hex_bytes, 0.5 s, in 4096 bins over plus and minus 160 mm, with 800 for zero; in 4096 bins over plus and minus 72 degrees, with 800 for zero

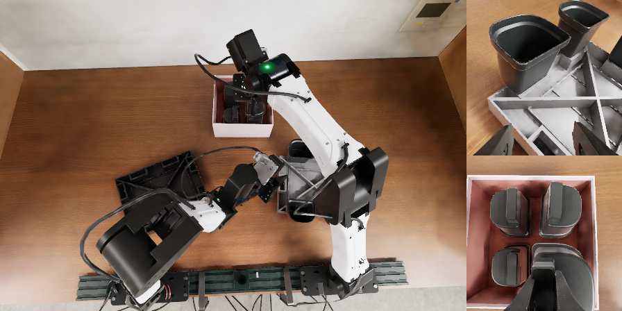R 48 593 435, 1 86 51, 100 -1 1, 12. L 127 709 229, 77 42 49, 60 -21 -77, 42. Camera 794, -1 93 37, 100 1 0

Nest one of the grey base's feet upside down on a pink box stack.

7738458B281E7E2807FFF7FC7F8804804801805909
